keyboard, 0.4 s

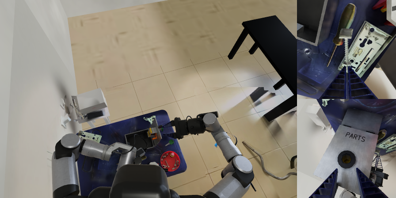R 105 1058 337, -83 56 7, 17 37 -91, 40. L -104 1171 151, -2 100 4, 63 4 -77, 6. Camera 1272, 1 89 46, 100 -1 0

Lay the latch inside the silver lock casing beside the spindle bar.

L> a9 f28 s21 k1 e16 l1 x6
